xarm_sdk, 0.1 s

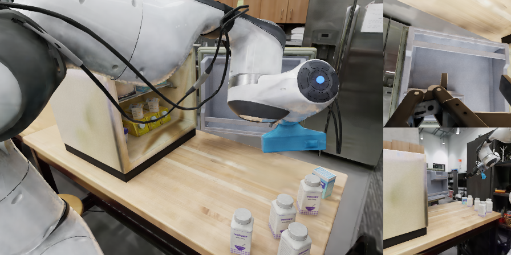R 550 -200 316, 76 33 -56, -42 91 -3, 68. Camera -130 -322 622, 78 44 -44, 47 -88 -4
arm.set_servo_cartesian([550.3, -199.8, 315.9, -177.3, 55.7, -153.0])
arm.set_gripper_position(656)

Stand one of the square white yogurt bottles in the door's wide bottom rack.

arm.set_servo_cartesian([492.3, -190.9, 293.1, -179.2, 53.3, -153.6])
arm.set_gripper_position(655)
